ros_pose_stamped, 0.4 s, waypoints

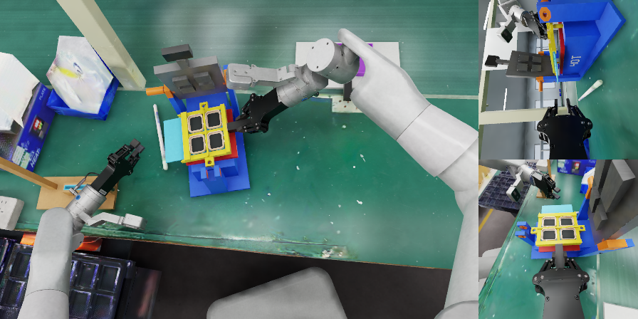R 513 -99 132, 14 71 -69, 98 -19 0, 20. L 563 164 96, 57 -82 0, 0 0 -100, 22. Camera 142 -60 857, 37 0 -93, -31 -94 -12
right_pose: {position: {x: 0.5126, y: -0.0986, z: 0.1321}, orientation: {x: -0.708, y: -0.586, z: -0.305, w: 0.251}}
right_gripper: {position: 0.0199}
left_pose: {position: {x: 0.5631, y: 0.1636, z: 0.0959}, orientation: {x: -0.210, y: 0.677, z: -0.674, w: 0.210}}
left_gripper: {position: 0.0221}

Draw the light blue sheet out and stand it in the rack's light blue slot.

right_pose: {position: {x: 0.5119, y: -0.1012, z: 0.1158}, orientation: {x: -0.700, y: -0.573, z: -0.330, w: 0.270}}
right_gripper: {position: 0.0070}
left_pose: {position: {x: 0.5561, y: 0.1327, z: 0.0954}, orientation: {x: -0.210, y: 0.677, z: -0.674, w: 0.209}}
left_gripper: {position: 0.0217}
